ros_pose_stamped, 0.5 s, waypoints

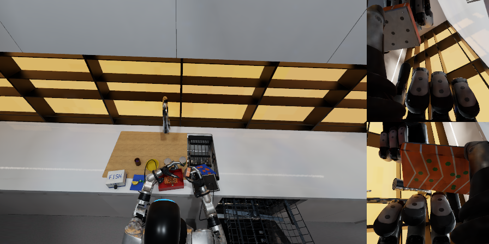R 295 -83 202, 8 90 43, -94 21 -26, 44, tips -8 -67 143, -8 -126 145, 3 -82 91, 19 -84 92, 32 -91 85. L 318 -44 176, -43 -90 0, 85 -41 33, 58, tips -8 67 141, -7 140 142, 6 89 85, 19 95 84, 32 100 78. Camera -66 -42 963, 71 -1 -71, 1 -100 3
right_pose: {position: {x: 0.2952, y: -0.0826, z: 0.2022}, orientation: {x: -0.413, y: 0.336, z: 0.475, w: 0.701}}
right_gripper: {position: 0.0436}
right_thumb: {thumb_x: -0.0085, thumb_y: -0.0674, thumb_z: 0.1431}
right_index: {index_x: -0.0078, index_y: -0.1259, index_z: 0.1449}
right_middle: {middle_x: 0.0034, middle_y: -0.0825, middle_z: 0.0913}
right_ring: {ring_x: 0.0187, ring_y: -0.0841, ring_z: 0.0918}
right_little: {little_x: 0.0319, little_y: -0.0911, little_z: 0.0845}
left_pose: {position: {x: 0.3176, y: -0.0439, z: 0.1760}, orientation: {x: 0.654, y: 0.273, z: -0.527, w: 0.470}}
left_gripper: {position: 0.0582}
left_thumb: {thumb_x: -0.0079, thumb_y: 0.0666, thumb_z: 0.1407}
left_index: {index_x: -0.0075, index_y: 0.1397, index_z: 0.1417}
left_middle: {middle_x: 0.0059, middle_y: 0.0888, middle_z: 0.0853}
left_ring: {ring_x: 0.0189, ring_y: 0.0951, ring_z: 0.0845}
left_little: {little_x: 0.0324, little_y: 0.1002, little_z: 0.0784}

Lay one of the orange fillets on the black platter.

right_pose: {position: {x: 0.2910, y: -0.1100, z: 0.1811}, orientation: {x: -0.519, y: 0.433, z: 0.422, w: 0.605}}
right_gripper: {position: 0.0293}
right_thumb: {thumb_x: -0.0086, thumb_y: -0.0669, thumb_z: 0.1431}
left_pose: {position: {x: 0.3225, y: -0.0331, z: 0.1766}, orientation: {x: 0.651, y: 0.276, z: -0.525, w: 0.474}}
left_gripper: {position: 0.0619}
left_thumb: {thumb_x: -0.0077, thumb_y: 0.0672, thumb_z: 0.1407}
left_index: {index_x: -0.0072, index_y: 0.1391, index_z: 0.1418}
